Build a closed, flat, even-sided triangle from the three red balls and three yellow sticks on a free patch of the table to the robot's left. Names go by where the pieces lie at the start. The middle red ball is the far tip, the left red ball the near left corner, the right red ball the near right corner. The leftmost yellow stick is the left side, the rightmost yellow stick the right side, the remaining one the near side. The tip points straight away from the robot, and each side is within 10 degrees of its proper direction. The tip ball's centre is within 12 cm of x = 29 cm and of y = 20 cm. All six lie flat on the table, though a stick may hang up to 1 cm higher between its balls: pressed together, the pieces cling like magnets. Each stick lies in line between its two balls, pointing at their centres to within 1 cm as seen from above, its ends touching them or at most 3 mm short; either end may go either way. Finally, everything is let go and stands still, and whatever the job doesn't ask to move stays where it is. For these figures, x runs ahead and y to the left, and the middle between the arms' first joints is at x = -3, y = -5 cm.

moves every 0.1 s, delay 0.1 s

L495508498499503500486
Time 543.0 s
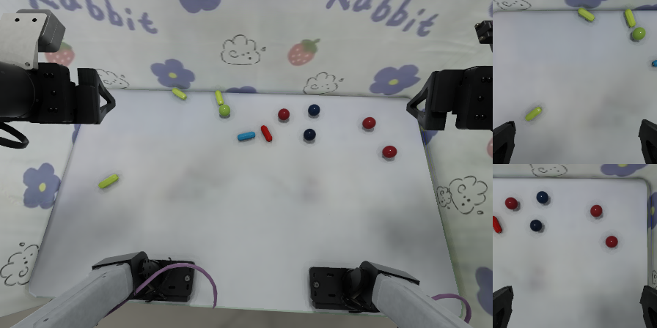C570 R569575296502588548600500496090 L433576302501588548600501496090

L490517497497507500486
L485528495496513500479
L482533494496518500486
L487527497497518500493
L488527498498520501485
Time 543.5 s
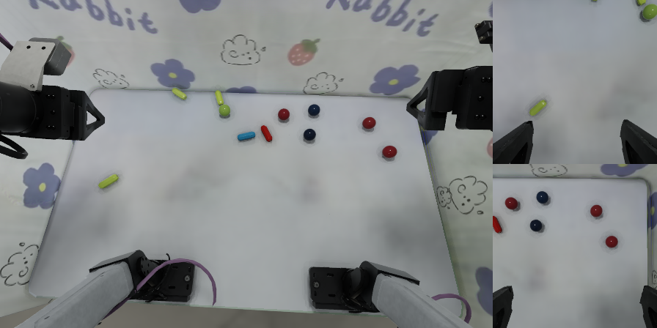C570 R569575296502588548600500496090 L426585299504591540599500489063

L487530499498522501485
L486533497498520500493
L485535497497521500500
L484534498498522500500
L485532498498521501500
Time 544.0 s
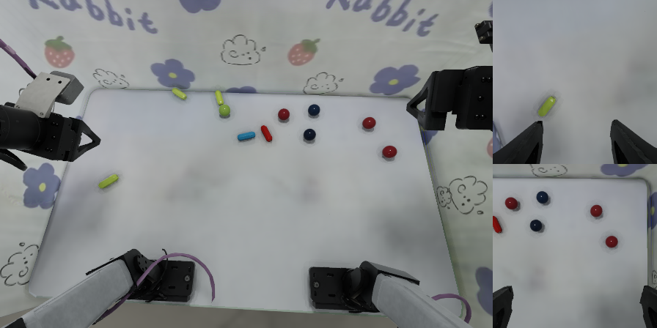C570 R569575296502588548600500496090 L419598296511594533595500469049

L484534497498521501500
L484535496498522501500
L484533495498520501500
L484534495498520501500
L484535495498521502500
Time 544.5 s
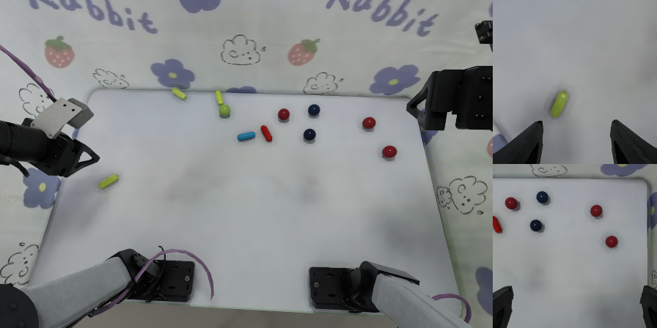C570 R569575296502588548600500496090 L411612294515596524586500449049

L484534494498519502500
L483537493497519502500
L482537492496519503500
L483535492496519503500
L487532492496518503500
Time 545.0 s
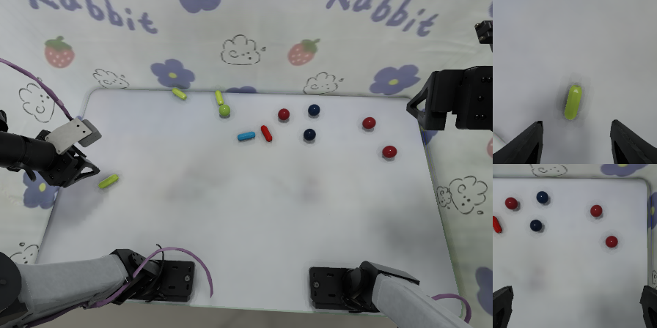C570 R569575296502588548600500496090 L404626293516597517573500432049

L490528493497517503500
L493524493497515503500
L496518493497511501500
L498516494497507500500
L500515494498504499500
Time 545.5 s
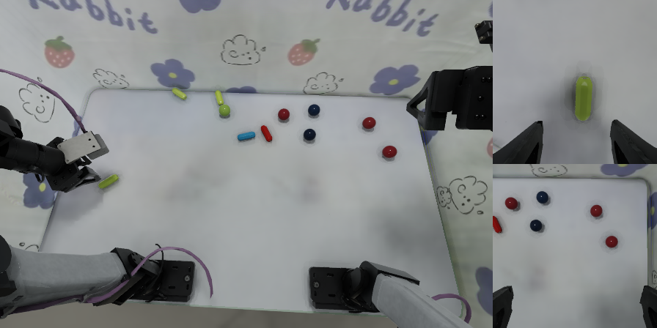C570 R569575296502588548600500496090 L399635293513598512560502420049

L502515493498503498500
L503514493497502498500
L503511494497501497500
L504511493497500497500
L505512493497500497500
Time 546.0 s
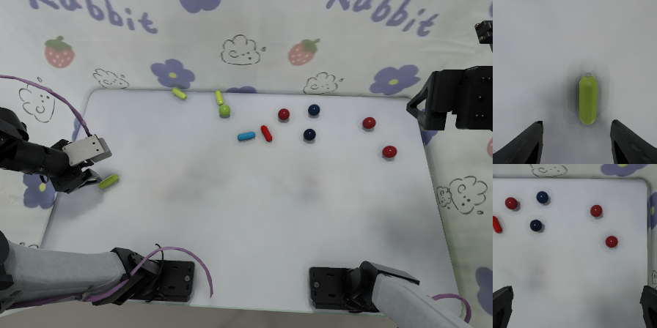C570 R569575296502588548600500496090 L398638293512599512558503418049

L505512492497500497500
L505510493497500497500
L505507493498500497500
L505505493498500497500
L506505493497500496500
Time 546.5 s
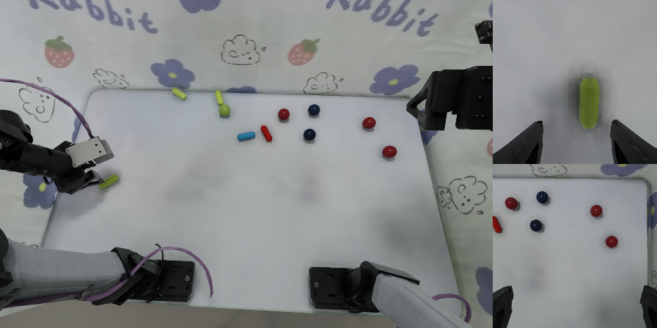C570 R569575296502588548600500496090 L398641293511599512558504418049

L506504493497500496500
L506504493497500496500
L505503493497500496500
L505502494498500497500
L504501496
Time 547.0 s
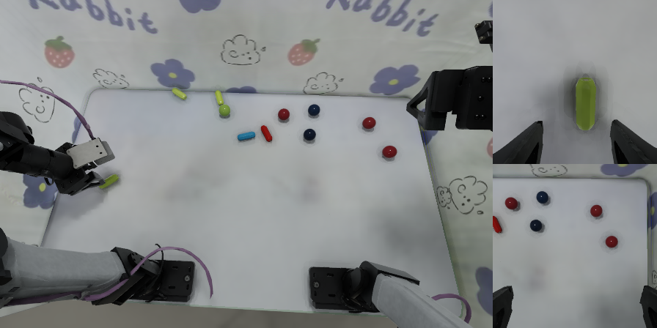C570 R569575296502588548600500496090 L399642291513599510558501418049

L504500498
L503500499
hold
hold
L500499502
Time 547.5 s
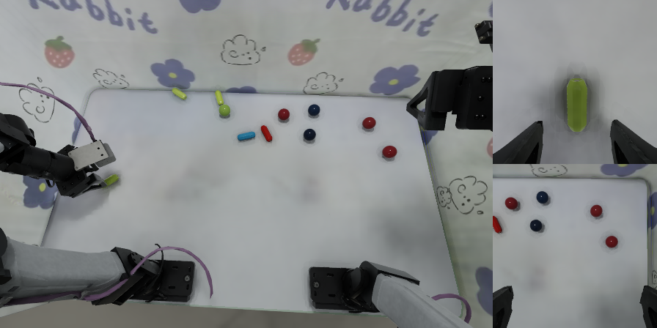C570 R569575296502588548600500496090 L400642290514599509558499418049

L500499502
hold
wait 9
L499507500
L498514500
L499517499
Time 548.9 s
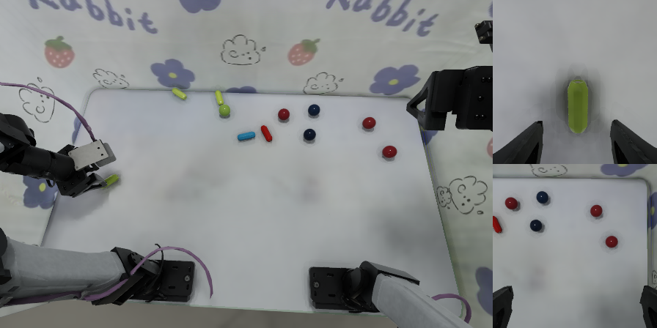C570 R569575296502588548600500496090 L400642291514598510558500418049

L499518499
L498517499
L498515499
L498514499
L499511499
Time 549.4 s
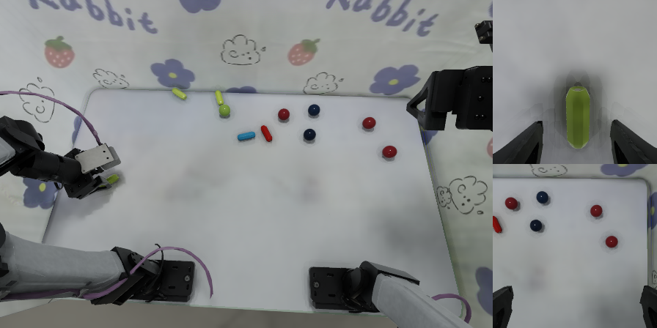C570 R569575296502588548600500496090 L400647291514598510558500418049

L499511498
L499512497
L499513497
L499510497
L499507498
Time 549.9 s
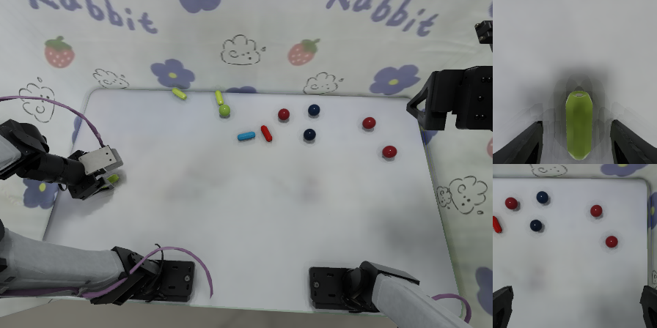C570 R569575296502588548600500496090 L400650291514598510558501418049

L499505498
L500505497
L500505497
L500505497
L500504497
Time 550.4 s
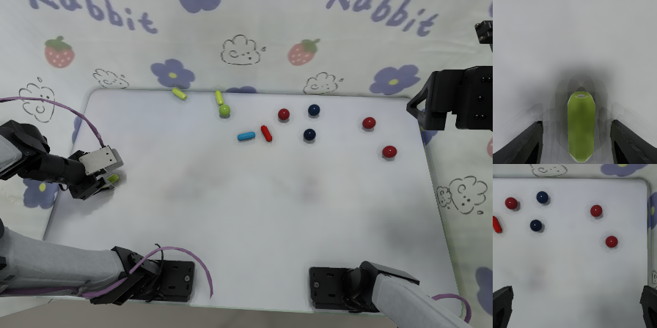C570 R569575296502588548600500496090 L399651291513599511558501418049

L501503498
L501501499
L500501499
hold
hold
L500500500500501500460
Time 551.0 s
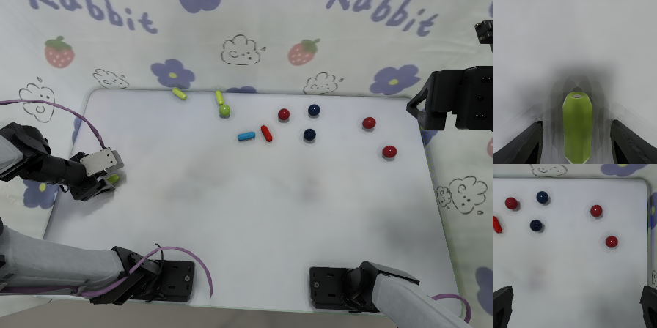C570 R569575296502588548600500496090 L399652290514598510558500418049

L500500500500501500460
L500500500500500500480
L500500500500500500491
L500500500500500500491
L500500500500500500491
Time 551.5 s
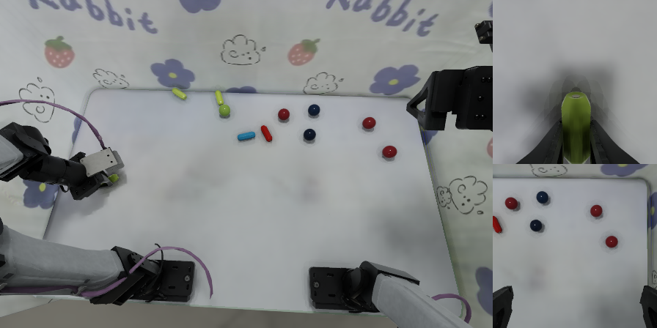C570 R569575296502588548600500496090 L399652290514598510557500418018

L499486502501500501490
L497473504
L504455504
L510440507
L526446505501497501490
L540461502499494499490
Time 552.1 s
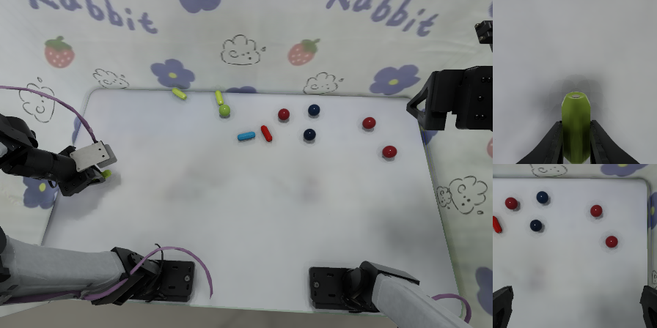C570 R569575296502588548600500496090 L400639292512598512557503418018

L546476498497491498490
L547486497497488498490
L546490499498487498490
L545492502499486499490
L529493503500488500490
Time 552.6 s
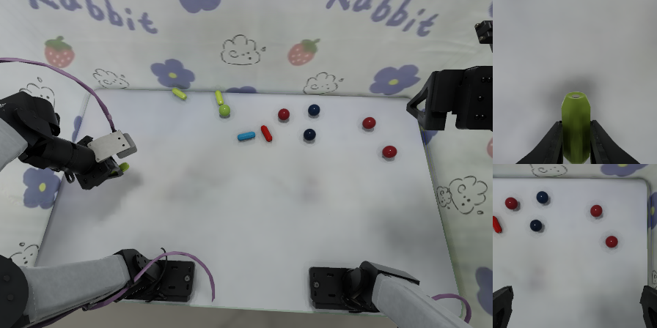C570 R569575296502588548600500496090 L418634292514598510561499421018

L528495504501487501490
L532496506501487502490
L540496507502487502490
L540502509503486502490
L534510510503484503490
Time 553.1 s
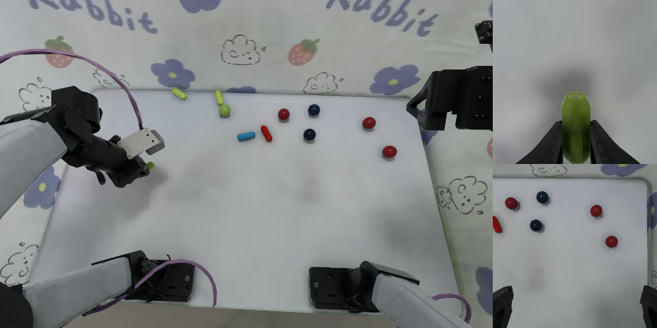C570 R569575296502588548600500496090 L434635292515599509568496426018

L531514511503484503490
L519519512504486503490
L508521513505488503490
L501522511505491503490
L499515512505494503490
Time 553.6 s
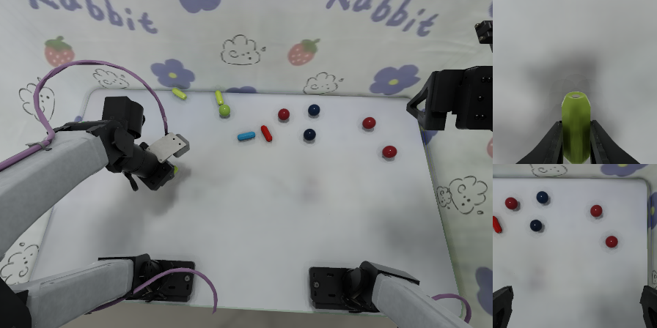C570 R569575296502588548600500496090 L445643292513599508576495435018

L499510513506496502490
L499508513506497502490
L499508510505498502490
L499508509504498502490
L499505509504499502490
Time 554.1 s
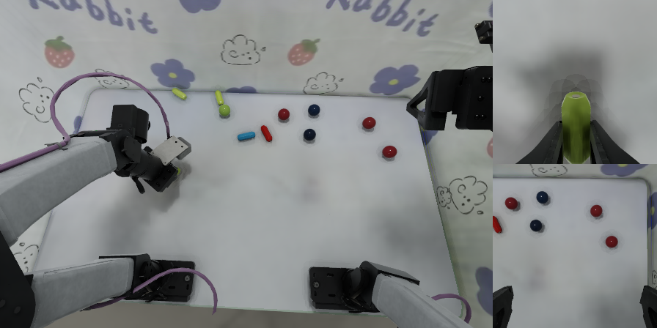C570 R569575296502588548600500496090 L445648293513599510578496438018

L499505508503499502490
L499505507503499502490
L499506506503499502490
L499504506503499502490
L499501507503499503490
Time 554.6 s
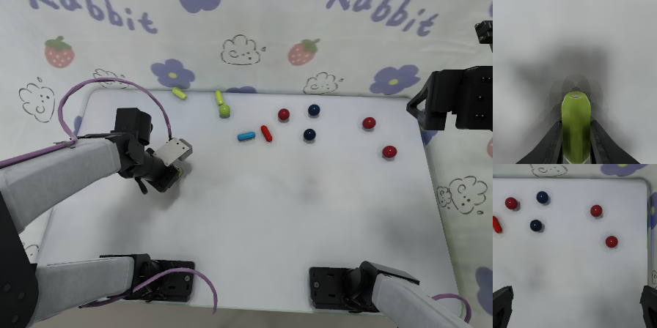C570 R569575296502588548600500496090 L445651293513599510578496438018

L499499507503499503490
L499499507503499502490
L499499506503499502490
L499498506503499502490
L499499504
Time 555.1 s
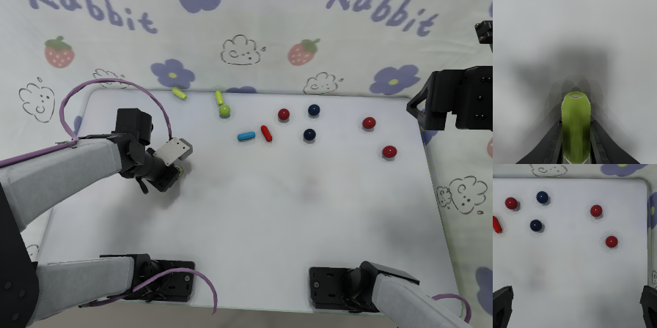C570 R569575296502588548600500496090 L445652294512599512578498438018

L499499503
L499499502
hold
hold
hold
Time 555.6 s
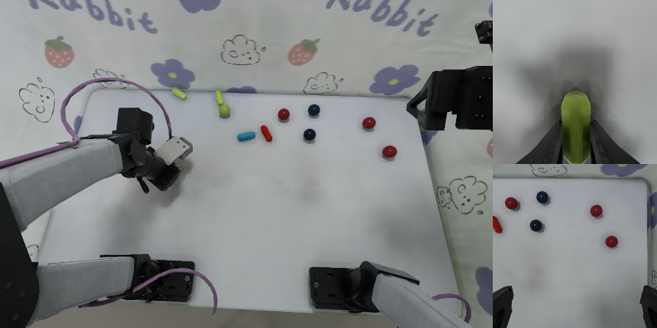C570 R569575296502588548600500496090 L444652295511599513579500439018

hold
L500499500500500500520
L500499500500500500520
L500499500500500500515
hold
hold
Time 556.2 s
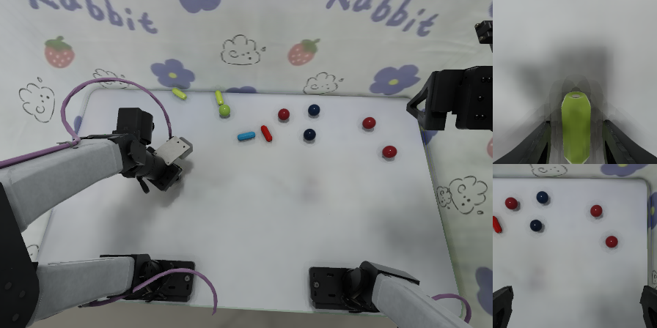C570 R569575296502588548600500496090 L444652295511599513579500439037

hold
R503508505500496500492 L500486502501500500500
R506517511501492500492 L500474505502500500500
R507528518501486500488 L503462506
R509533524502482500492 L506456507
R507528525504481500495 L507463502
R507527527506480500491 L516473503497501499515
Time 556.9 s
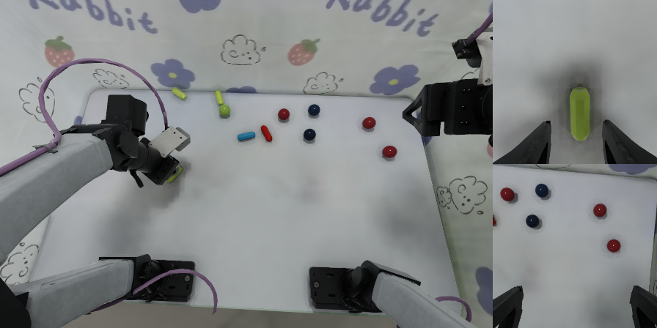C570 R572585299496589546600501507075 L446640297511598518578503438037

R507527528507479500492 L523481506497502498515
R507528528506479501500 L528484510498502498507
R508530529505478501500 L531490516499501497511
R507530529506478501500 L534496519500501497511
R506530526506479501500 L534499521501501496506
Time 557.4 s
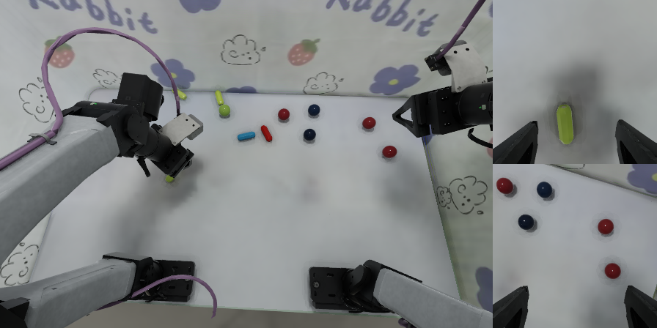C570 R576598309485588546596502528067 L456633301513598517575501434059

R506531525506479501500 L536499525503501496505
R507531525505478502500 L538498529504501495505
R507531525505479502500 L539497531505501495500
R507531525505479502500 L540498532505501495500
R507526527507479502500 L541498532505501494500
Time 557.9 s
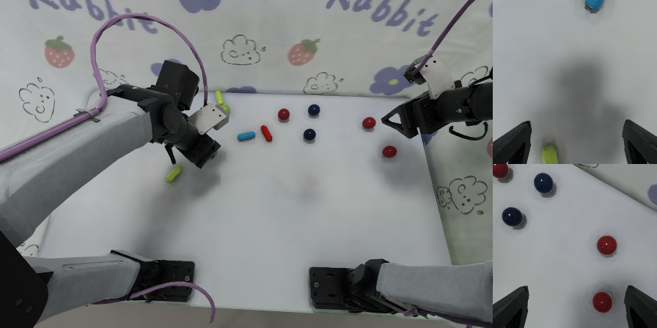C570 R579614317473587541587504550067 L470633308517597518572500430066

R508522527507479502500 L540498531505501494500
R508524526507479502500 L541498531505501494500
R507527523506479503500 L542499531505502494500
R505528520505480503500 L541499531505502494500
R503526516504480504500 L542500531505502494500
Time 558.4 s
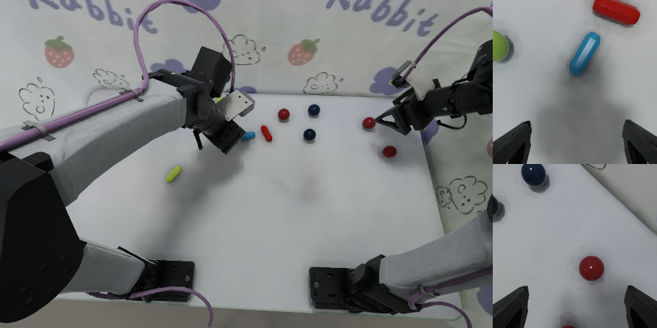C570 R584627327463585537572502569067 L485633317522595522569501428066

R502523512503481504500 L543499530505502494500
R501520509503482504500 L542499530505503494500
R498517502501487505500 L543499530505503494500
R495516496500491505500 L542500530504503494500
R494513493499494505500 L542501529504503494500
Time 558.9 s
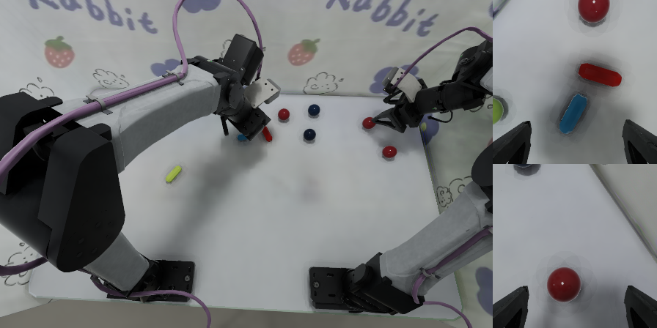C570 R586637334457584533557497582067 L500632326527593525566501425066

R494511494498496505500 L543503528504503493500
R495512494498498506500 L542504527503503493500
R495513494498499506500 L541505526503503493500
R495509495498499505500 L536508524503503494500
R495507494498499505500 L530510520503503494500
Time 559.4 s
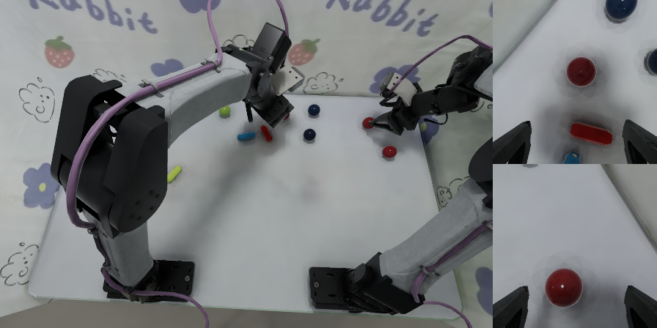C570 R586640334455584532554497584067 L515633335533590528563501422066

R495506493497499505500 L525511517503503495500
R495506493497500506500 L519509514503503495500
R495506493497500506500 L515510512503502496500
R495505493497500506500 L512510510502502496500
R495504493497500505500 L510512509502502496500
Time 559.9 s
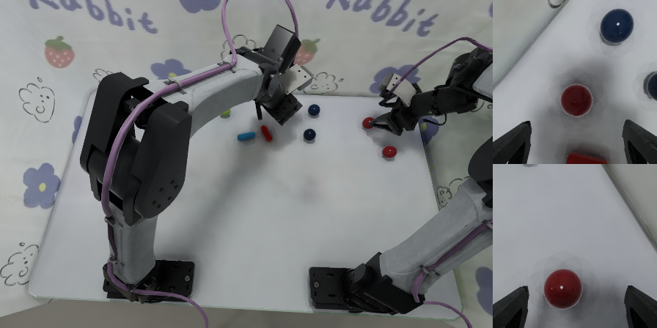C570 R586642334454583532554498584067 L521636338536589529561501421066

R495502494498500504500 L510514508501502497500
R496500496 L508515507501502497500
R497500497 L507517505
R499500498 L506517505
L505516503
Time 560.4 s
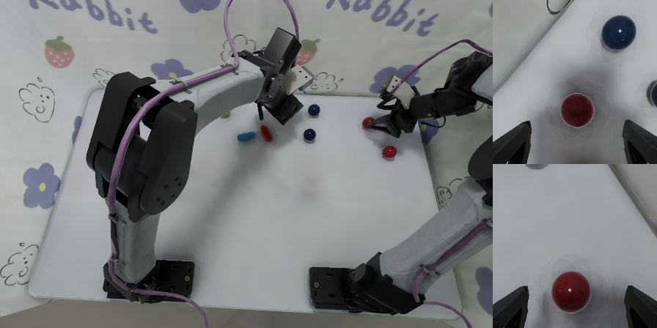C570 R585642333451582531554501584067 L522638339538588530561500421066

L504515503
L504513502
L504513502
L503512502
L503513502
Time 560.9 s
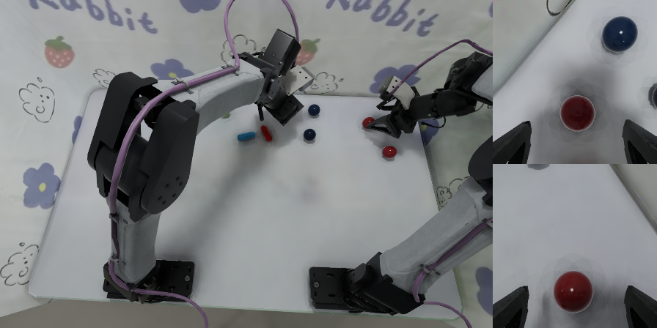C570 R585642332451582530554501584067 L523639340538587530561500421066

L503511501
L501507501
L501502501
L500499502
L500499501
